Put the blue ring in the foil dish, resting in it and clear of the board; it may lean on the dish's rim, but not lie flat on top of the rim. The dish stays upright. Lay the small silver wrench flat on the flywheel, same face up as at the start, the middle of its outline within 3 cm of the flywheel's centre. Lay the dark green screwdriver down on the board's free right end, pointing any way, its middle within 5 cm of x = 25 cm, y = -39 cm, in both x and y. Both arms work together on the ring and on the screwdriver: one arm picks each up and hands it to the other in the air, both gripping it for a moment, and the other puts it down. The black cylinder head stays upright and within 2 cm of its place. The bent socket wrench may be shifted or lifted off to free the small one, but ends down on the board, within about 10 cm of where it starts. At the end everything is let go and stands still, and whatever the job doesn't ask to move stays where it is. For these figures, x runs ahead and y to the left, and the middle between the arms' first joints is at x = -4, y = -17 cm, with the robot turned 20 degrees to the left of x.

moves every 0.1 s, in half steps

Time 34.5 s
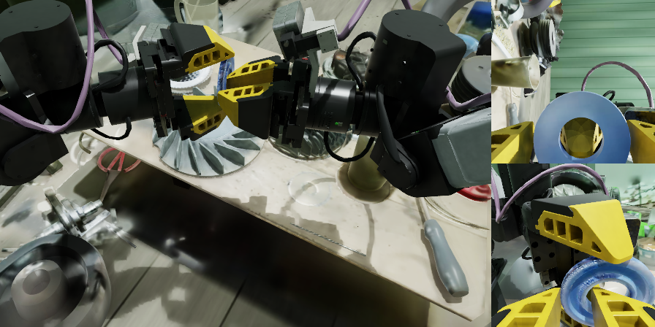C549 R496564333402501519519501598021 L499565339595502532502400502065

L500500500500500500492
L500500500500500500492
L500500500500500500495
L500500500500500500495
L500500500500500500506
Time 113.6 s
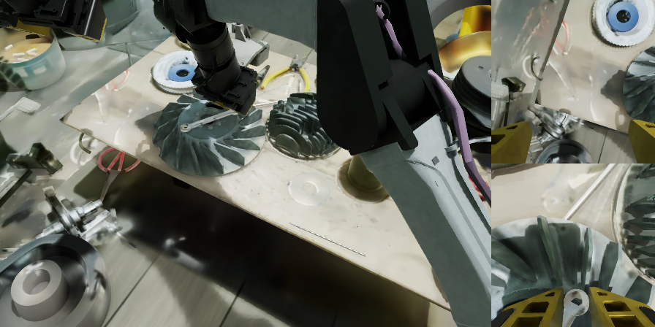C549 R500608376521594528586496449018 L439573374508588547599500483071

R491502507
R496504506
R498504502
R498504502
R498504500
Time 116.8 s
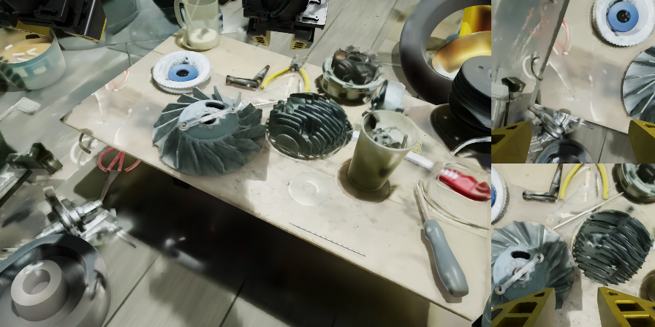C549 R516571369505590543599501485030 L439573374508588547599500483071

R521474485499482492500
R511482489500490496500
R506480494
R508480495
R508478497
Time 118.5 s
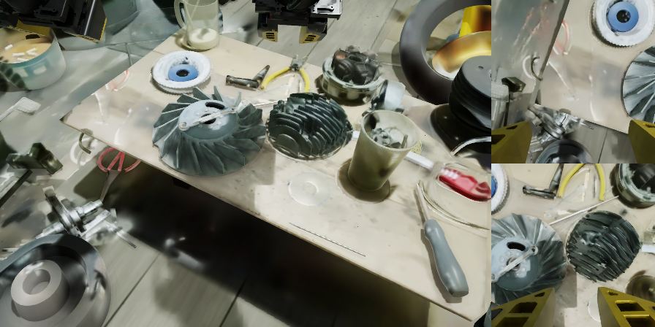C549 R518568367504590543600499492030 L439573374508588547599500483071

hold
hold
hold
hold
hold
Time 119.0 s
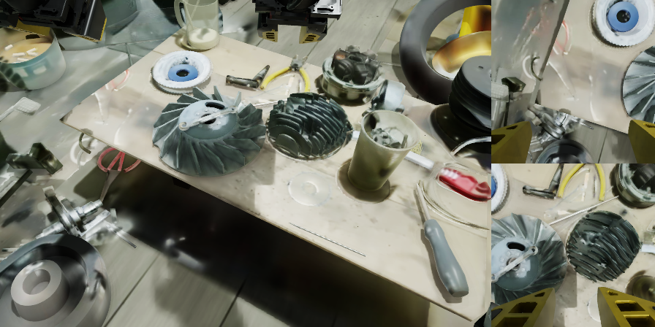C549 R518568367504590543600499492030 L439573374508588547599500483071

hold
hold
hold
hold
hold
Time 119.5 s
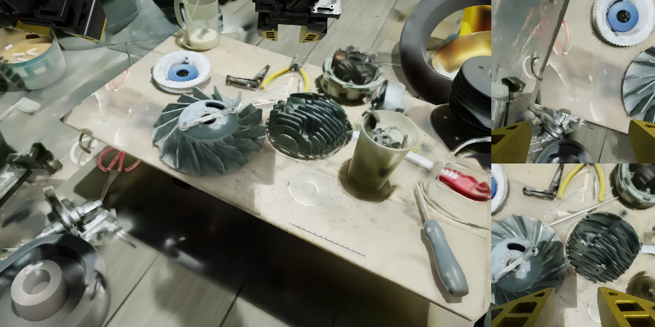C549 R518568367504590543600499492030 L439573374508588547599500483071

done
